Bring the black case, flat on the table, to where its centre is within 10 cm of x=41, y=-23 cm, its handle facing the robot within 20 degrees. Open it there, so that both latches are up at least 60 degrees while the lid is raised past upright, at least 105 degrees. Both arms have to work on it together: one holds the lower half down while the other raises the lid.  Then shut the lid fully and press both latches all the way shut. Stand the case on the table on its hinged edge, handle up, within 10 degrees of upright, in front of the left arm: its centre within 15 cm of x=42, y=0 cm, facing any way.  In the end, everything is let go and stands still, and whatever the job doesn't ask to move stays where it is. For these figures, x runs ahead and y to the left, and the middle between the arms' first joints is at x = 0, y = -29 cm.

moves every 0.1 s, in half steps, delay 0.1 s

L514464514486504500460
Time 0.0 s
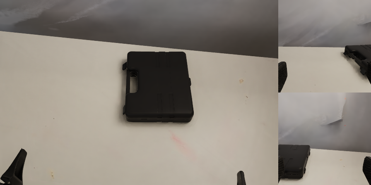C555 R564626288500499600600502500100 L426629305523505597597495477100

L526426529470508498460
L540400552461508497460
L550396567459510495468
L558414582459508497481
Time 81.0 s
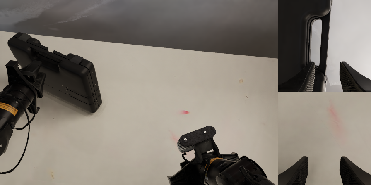C555 R533658303484589542595502532039 L435629358520515597501401516030

hold
hold
hold
hold
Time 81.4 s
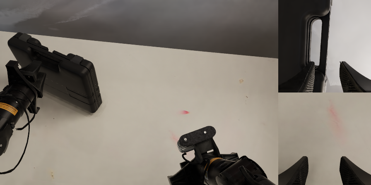C555 R533658303484589542595502532039 L435629358520515597501401516030

hold
hold
hold
hold
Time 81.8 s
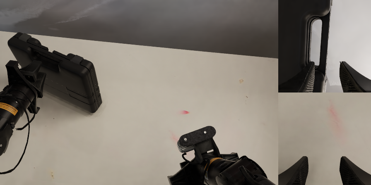C555 R533658303484589542595502532039 L435629358520515597500401516030

hold
hold
hold
hold
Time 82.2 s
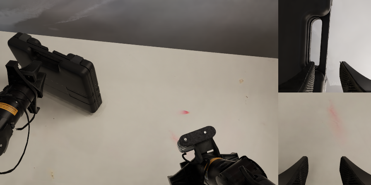C555 R533658303484589542595502532039 L435629358520515597500401516030

done
